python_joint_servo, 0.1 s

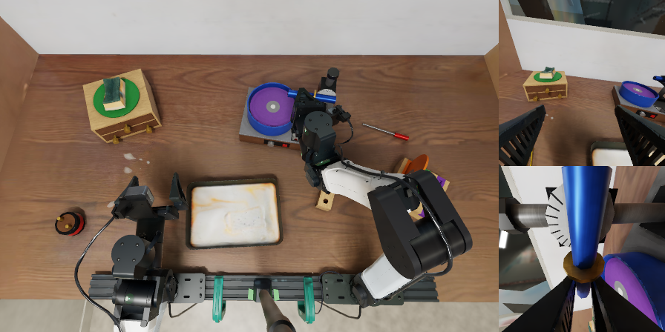R joints 24 107 48 49 19 95, 485 -100 171, 98 6 -17, -17 2 -99, 20. L joints -4 0 2 -6 -6 -7, 242 254 191, 100 5 -7, 6 -99 11, 94. Camera 64 35 786, 34 0 -94, 0 -100 0
right.servo_j([0.419, 1.865, 0.837, 0.852, 0.336, 1.662])
right.gripper.move(0.020)
left.servo_j([-0.075, 0.005, 0.037, -0.104, -0.103, -0.121])
left.gripper.move(0.094)

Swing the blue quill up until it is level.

right.servo_j([0.415, 1.846, 0.828, 0.848, 0.306, 1.707])
right.gripper.move(0.014)
left.servo_j([-0.089, 0.030, 0.048, -0.095, -0.115, -0.123])
